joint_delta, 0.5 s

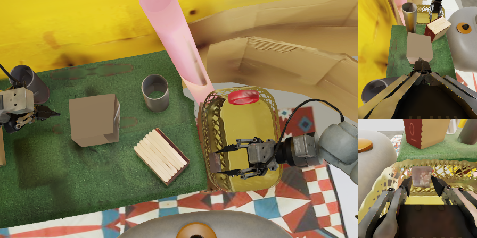R joints -46 36 -27 86 23 18 -45, 292 -77 -29, 1 88 -47, 100 -1 0, 48. L joints 122 22 -61 -90 -53 -12 55, 409 276 150, 1 -64 -77, -100 -2 0, 0. Camera 165 37 1111, 21 -2 -98, -10 -100 0

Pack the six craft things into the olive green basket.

R500500499501499500500510
